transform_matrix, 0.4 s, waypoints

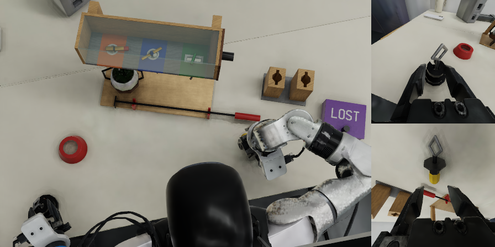R 220 -144 63, 22 7 -97, -30 95 0, 46. L 140 340 54, 85 31 -43, 35 -94 1, 34. Camera -5 42 1085, 27 -4 -96, -16 -99 0
right matrix: -0.926 -0.304 0.224 0.220 -0.295 0.953 0.074 -0.144 -0.236 0.002 -0.972 0.063; gripper: 0.046
left matrix: 0.398 0.349 0.848 0.140 0.162 -0.937 0.310 0.340 0.903 0.015 -0.430 0.054; gripper: 0.034

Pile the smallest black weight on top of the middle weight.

right matrix: -0.926 -0.304 0.225 0.220 -0.295 0.953 0.073 -0.144 -0.237 0.001 -0.972 0.063; gripper: 0.045
left matrix: 0.403 0.339 0.850 0.140 0.152 -0.941 0.303 0.340 0.903 0.008 -0.431 0.039; gripper: 0.000
